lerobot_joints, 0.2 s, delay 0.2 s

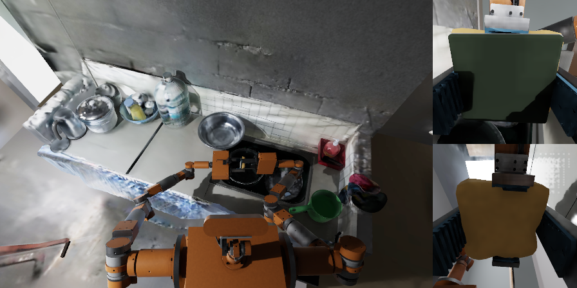R joints 146 -116 -5 -65 5 126 -29, 515 -94 352, 3 100 -3, 1 -3 -100, 54. L joints -128 -84 158 -54 29 -50 -65, 514 -83 346, -4 -100 4, -100 4 7, 56. Camera -116 37 1493, 56 1 -83, -1 -100 -2
{"right_j1.pos": 145.7, "right_j2.pos": -116.0, "right_j3.pos": -5.0, "right_j4.pos": -65.0, "right_j5.pos": 5.1, "right_j6.pos": 126.1, "right_j7.pos": -29.2, "right_grip.pos": 61, "left_j1.pos": -127.6, "left_j2.pos": -84.4, "left_j3.pos": 158.5, "left_j4.pos": -53.9, "left_j5.pos": 29.1, "left_j6.pos": -49.7, "left_j7.pos": -64.8, "left_grip.pos": 63}

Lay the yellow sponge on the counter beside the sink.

{"right_j1.pos": 145.8, "right_j2.pos": -114.7, "right_j3.pos": -5.1, "right_j4.pos": -65.0, "right_j5.pos": 4.9, "right_j6.pos": 127.3, "right_j7.pos": -29.0, "right_grip.pos": 86, "left_j1.pos": -127.4, "left_j2.pos": -83.2, "left_j3.pos": 158.3, "left_j4.pos": -54.6, "left_j5.pos": 29.0, "left_j6.pos": -50.4, "left_j7.pos": -64.8, "left_grip.pos": 54}
